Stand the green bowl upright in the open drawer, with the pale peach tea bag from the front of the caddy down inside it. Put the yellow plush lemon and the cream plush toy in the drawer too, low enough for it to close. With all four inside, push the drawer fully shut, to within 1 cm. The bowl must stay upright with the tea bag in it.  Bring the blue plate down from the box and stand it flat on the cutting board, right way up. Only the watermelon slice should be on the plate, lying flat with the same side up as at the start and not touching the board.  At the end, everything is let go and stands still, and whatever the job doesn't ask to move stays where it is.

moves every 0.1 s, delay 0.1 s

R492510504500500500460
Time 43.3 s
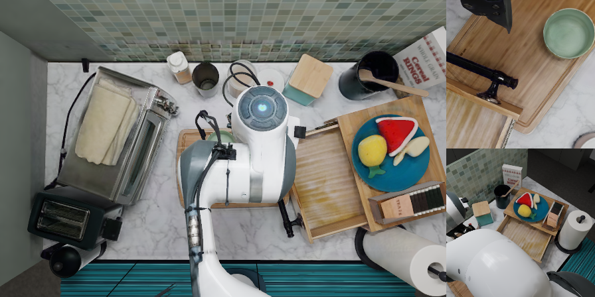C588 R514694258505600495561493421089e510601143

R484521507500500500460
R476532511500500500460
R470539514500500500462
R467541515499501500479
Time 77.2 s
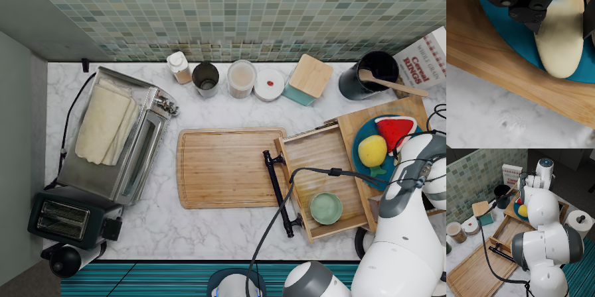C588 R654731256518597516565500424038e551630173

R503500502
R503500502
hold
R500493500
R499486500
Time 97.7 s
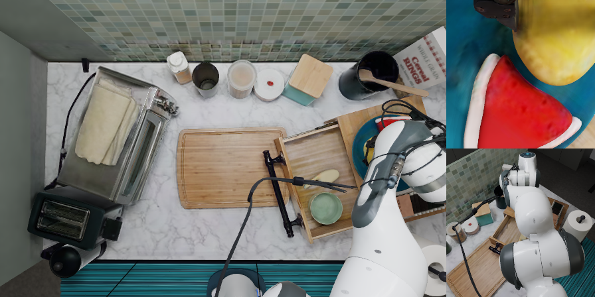C588 R617720253500600500589500455077e537619169

hold
R486500500499498500490
R471500499499496500490
R457499499500494500490
R447499497501493501490
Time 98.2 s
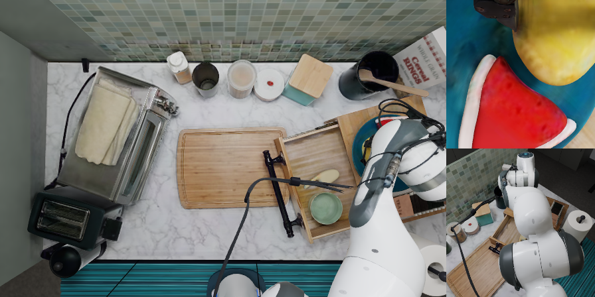C588 R614719254501600499590499457077e536618168

R444499496501493501490
R458500495502495500490
R460501496503495499490
R459502496503495499490
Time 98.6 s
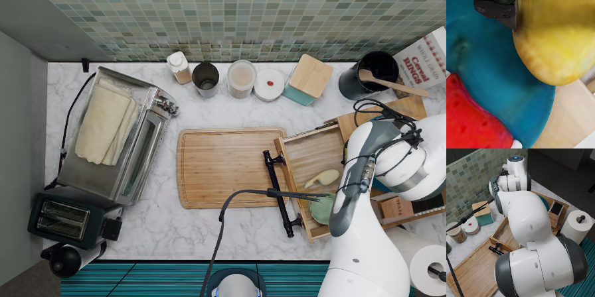C588 R600718253499600497593499462077e530613164

R454503496503494499490
R462503497503495500490
R460505498503495500490
R459508498503495499490
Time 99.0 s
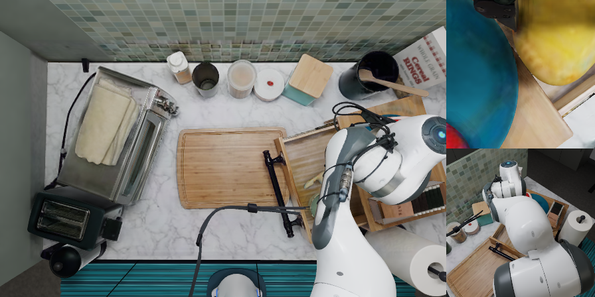C588 R588718252499600497594500467077e526609160

R455511498503494499490
R465510498503496499490
R475521498503497499490
R485533498503498499490
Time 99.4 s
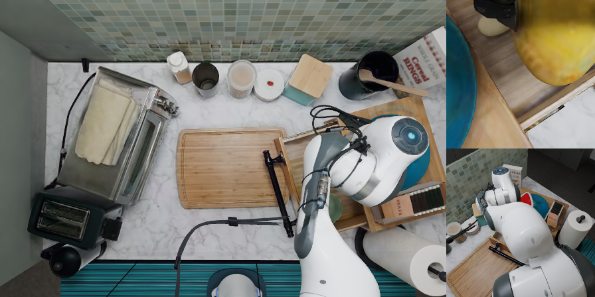C588 R577721252499600497596500472077e523607156

R490544498503498499490
R493537499
R496541502
R499544505
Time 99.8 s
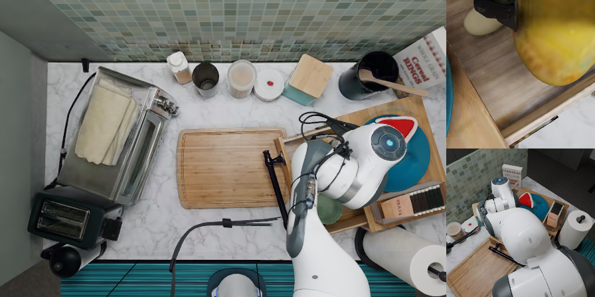C588 R573730250500600498596500473077e522607156

R501549507
R501544507
R500541508
R500536508503500501490
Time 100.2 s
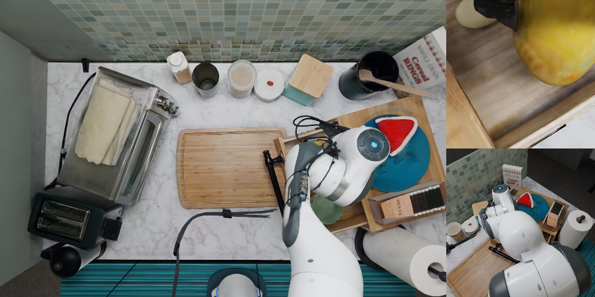C588 R574740249501600497596498474077e523609160

R499531508503500502490
R498528508503500502490
R498525508504501502490
R498521509504501503490
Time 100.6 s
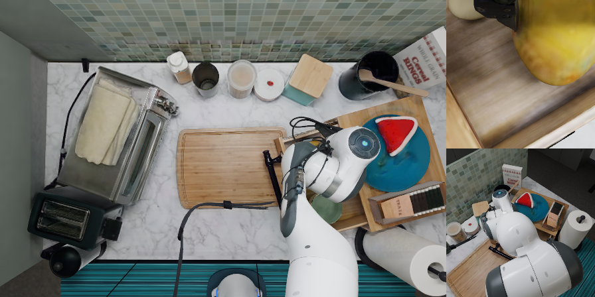C588 R574747249503600496597497474077e524611164

R498519508504501503490
R498518507504501503490
R499518508504500502490
R498519508504500502490
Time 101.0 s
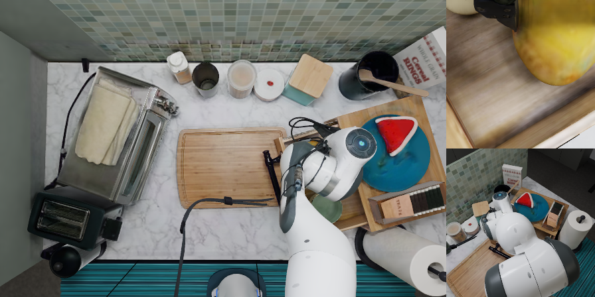C588 R574751249502600496596497474077e524612166

R498518507504500503490
R498515507504500503490
R498512507504500503490
R499510507504500503514
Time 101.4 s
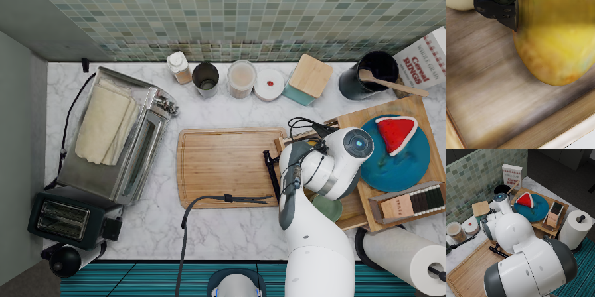C588 R574753249502600496596497474077e524613167

R498509507504500503512
R498509507504500502512
R498509507504500502510
R498509507504500502500
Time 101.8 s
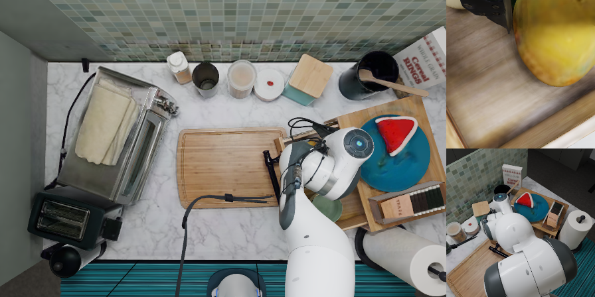C588 R574753250502600496596497473089e525613167

R498509507504500503500
R498509507504500503500
R499509505503499502500
R500507504503499502500
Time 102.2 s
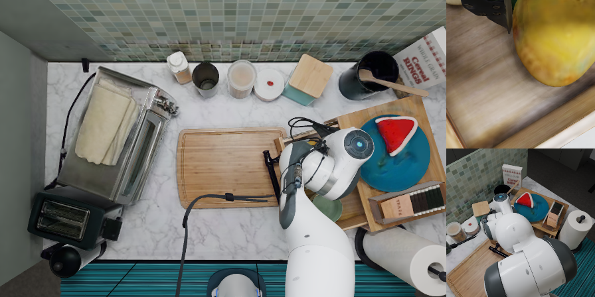C588 R574754250502600498596498473089e525613167

R499507504503499502500
R499506504503499502500
R499506504502499502500
R499506503
R499506503
R499506503
R499506503
R499506503
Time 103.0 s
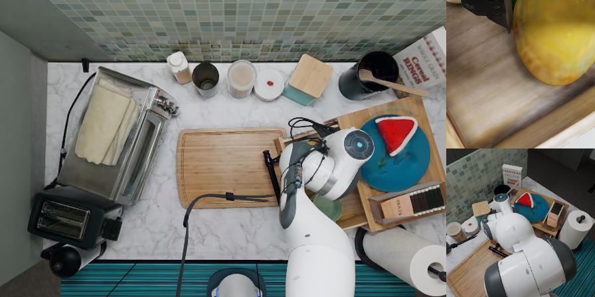C588 R574754250501600498596498473089e525613167

R499505503
R500504503
R500502502
R499501502
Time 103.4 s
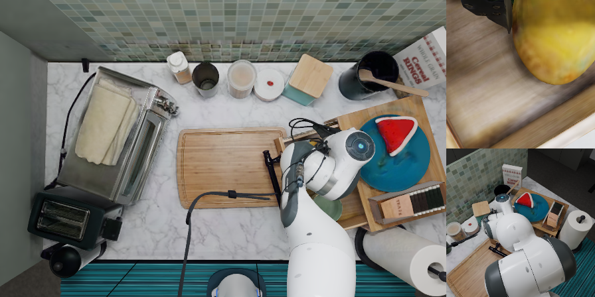C588 R574755251500600499596500474089e525614168

R499500502
R499500502
hold
hold
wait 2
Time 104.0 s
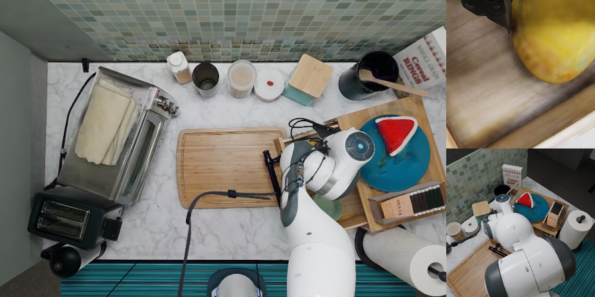C588 R573756251500600499597500474089e525614168

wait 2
R500486500
R500473500
R500453500
R499435498
R500419493499500500460
